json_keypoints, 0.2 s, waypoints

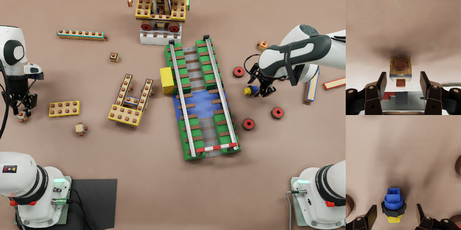R 402 -321 41, -10 23 -97, -95 -33 2, 67. L 290 668 33, -71 11 -70, -16 -99 1, 55. Camera -93 19 1035, 35 1 -94, 0 -100 -1
{"right": {"points": [414.4, -349.0, 156.6, 443.0, -306.9, 39.6, 361.1, -335.2, 41.5]}, "left": {"points": [375.4, 655.2, 116.4, 284.6, 631.2, 32.9, 296.3, 705.0, 32.3]}}

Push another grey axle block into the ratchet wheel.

{"right": {"points": [416.5, -346.3, 142.7, 446.9, -302.4, 26.9, 364.9, -330.0, 27.2]}, "left": {"points": [371.9, 659.0, 106.2, 282.1, 634.9, 21.5, 293.9, 709.2, 21.3]}}
